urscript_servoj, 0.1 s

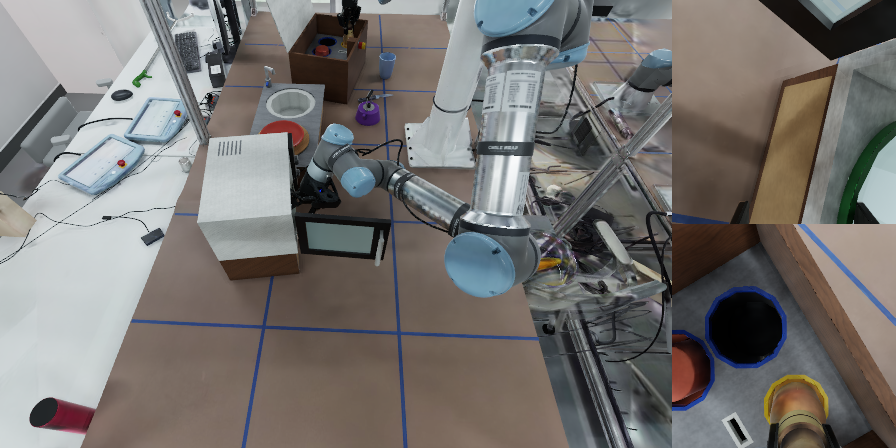R joints 63 -105 119 -80 128 78, 382 -597 188, 0 0 -100, -69 -72 0, 37. L joints -46 -93 -110 -108 -94 -170, 524 480 138, 41 18 -89, 81 37 45, 82. Camera 380 1125 1014, 2 -57 -82, -100 -4 0
servoj([1.1016, -1.8319, 2.0850, -1.3969, 2.2385, 1.3606]) # right
rq_move(147) # right
servoj([-0.7944, -1.6188, -1.9201, -1.8892, -1.6366, -2.9739]) # left
rq_move(16) # left

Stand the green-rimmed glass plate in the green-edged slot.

servoj([1.0922, -1.8330, 2.0748, -1.3788, 2.2347, 1.3716]) # right
rq_move(104) # right
servoj([-0.7457, -1.5677, -1.9795, -1.8825, -1.6041, -3.0113]) # left
rq_move(14) # left
